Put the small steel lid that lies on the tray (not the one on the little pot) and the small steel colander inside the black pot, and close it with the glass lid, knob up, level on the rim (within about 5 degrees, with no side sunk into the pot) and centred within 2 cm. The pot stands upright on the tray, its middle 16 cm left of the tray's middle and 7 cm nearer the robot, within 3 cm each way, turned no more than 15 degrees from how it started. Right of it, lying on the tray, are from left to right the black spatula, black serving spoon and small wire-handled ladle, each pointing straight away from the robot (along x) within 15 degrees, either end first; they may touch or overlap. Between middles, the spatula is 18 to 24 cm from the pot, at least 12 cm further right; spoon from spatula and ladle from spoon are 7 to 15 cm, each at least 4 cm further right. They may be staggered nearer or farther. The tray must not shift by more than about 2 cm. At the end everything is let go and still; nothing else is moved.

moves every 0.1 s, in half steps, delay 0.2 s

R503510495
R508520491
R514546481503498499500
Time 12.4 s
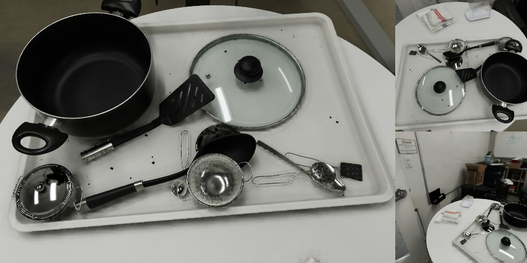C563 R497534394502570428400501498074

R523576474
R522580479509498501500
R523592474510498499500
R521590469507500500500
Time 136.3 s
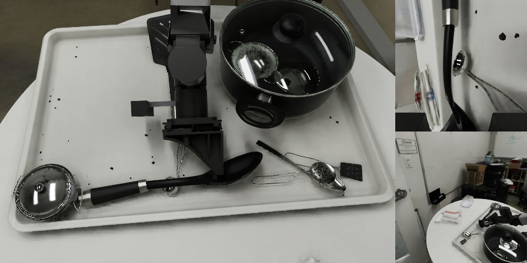C563 R508630299505549413498587549021

R501506503
R501504503
R501504503
R501504503
R501504503502500501479
R501504503502500501479
R500502500500500500491
hold
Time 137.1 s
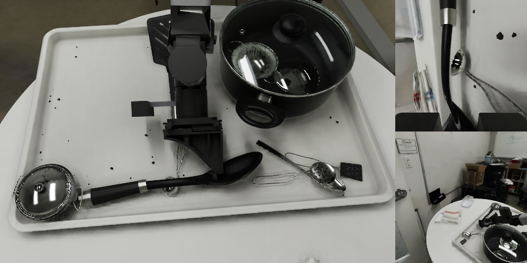C563 R509631299506550414498587550000

R495496497
R495486492
R494488494
R494488494
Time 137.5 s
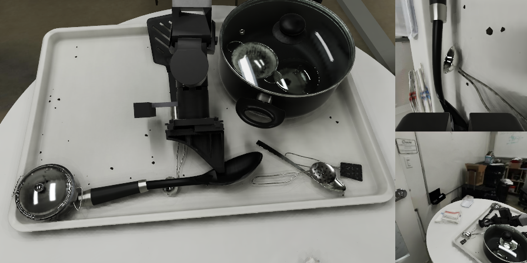C563 R509632300506551414498586551000

R494488494
R497488493
R499488495
R499488495
R499488495
R499488495
R500488496
R500490496
R500492496
R500492496
R499492497
R499492497
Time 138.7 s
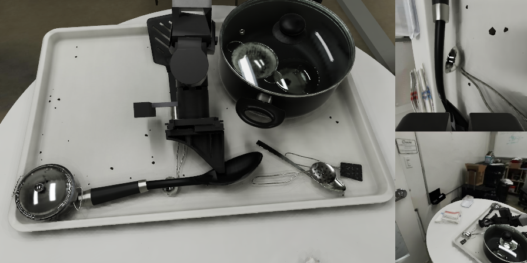C563 R509632300506550414498587550000

R499492497
R499494497
R501494498
R499494497
R499494497
R499494497
R501494498
R501494498
R499494497
R500494496497500505500
R500494496498498508500
R500494493494494513500
R498492492492494516500
R499494490493494515523
R499506495495496511523
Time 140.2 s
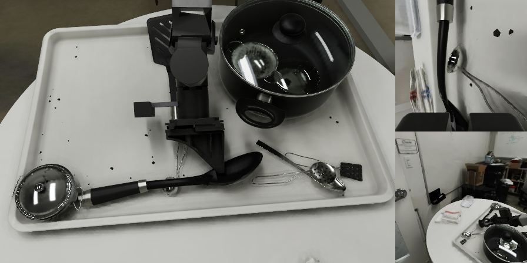C563 R509630299505548412492588548002

R500516500499498506519
R500542512505500503500
R501568526511500502500
R502572532513500501500
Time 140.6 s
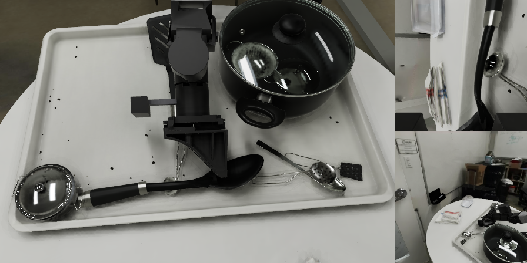C563 R509623295505542409488590541023

R501570533512500500500
R501562536512500500500
R501534529
R499518528
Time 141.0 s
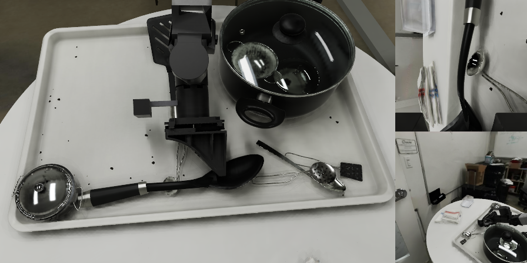C563 R509630299505545411488589544021

R499520532506500501500
R499520532
R499518525
R498518522
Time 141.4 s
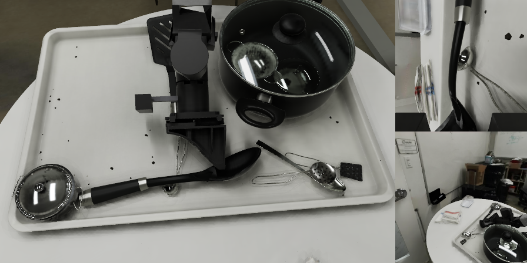C563 R509630303505545411488589544021

R499518525
R498520527507500500500
R498518527507500500500
R500518523507500500500
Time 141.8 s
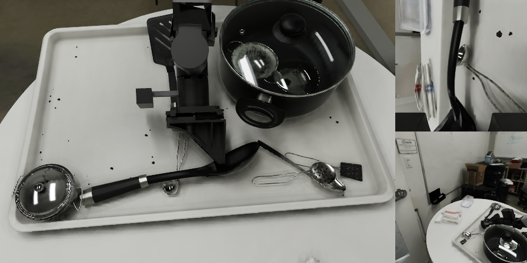C563 R509630305505545411488589544021

R500518519507500500500
R501518514507500500500
R500518512507500500500
R500518512507500500500
